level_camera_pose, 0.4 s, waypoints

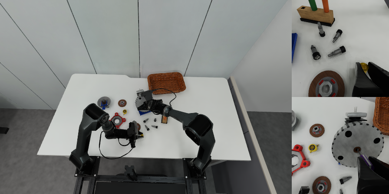R 24 872 484, -21 82 54, 93 -1 37, 14. L -15 987 306, 80 58 12, 15 0 -99, 17. Camera 1014, 1 85 52, 100 -2 0
R506718371479582554593499537014 L496747326580558512515500401017

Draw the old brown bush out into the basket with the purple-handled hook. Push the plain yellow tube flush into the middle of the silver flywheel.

R505720371476577559593500538000 L496747327581558511514499401000
